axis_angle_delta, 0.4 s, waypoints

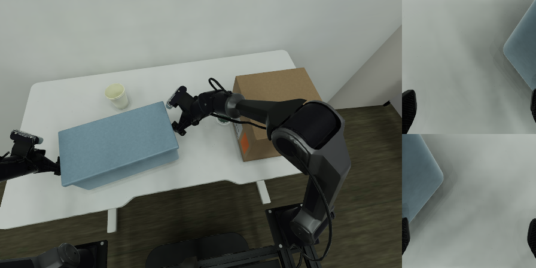R 395 -32 74, 35 38 -86, 73 -68 1, 99. L 315 395 76, 49 -18 -85, -40 -92 -3, 100. Camera 12 -33 688, 45 -7 -89, -16 -99 0

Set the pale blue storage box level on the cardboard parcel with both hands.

right position: 0.4 2.0 4.4; rotation: 0.82 -0.58 -0.01 3.8; gripper: 9.9
left position: 0.2 -1.7 3.2; rotation: -0.97 -0.26 0.01 3.3; gripper: 10.0
